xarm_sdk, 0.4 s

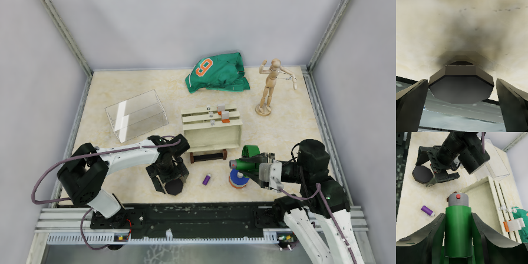R 103 -136 278, 18 97 -19, 85 -6 53, 32. L 127 102 26, -3 0 -100, 49 -87 -2, 84. Camera -165 -23 952, 50 2 -87, 0 -100 -3
right.set_servo_cartesian([102.9, -136.0, 277.5, 109.3, -55.7, 153.1])
right.set_gripper_position(319)
left.set_servo_cartesian([127.3, 102.4, 26.2, -179.0, 1.5, 29.3])
left.set_gripper_position(839)

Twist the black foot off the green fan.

right.set_servo_cartesian([103.1, -136.1, 277.5, 109.3, -55.7, 153.0])
right.set_gripper_position(0)
left.set_servo_cartesian([131.5, 102.1, 76.6, -179.7, -3.4, 26.9])
left.set_gripper_position(755)
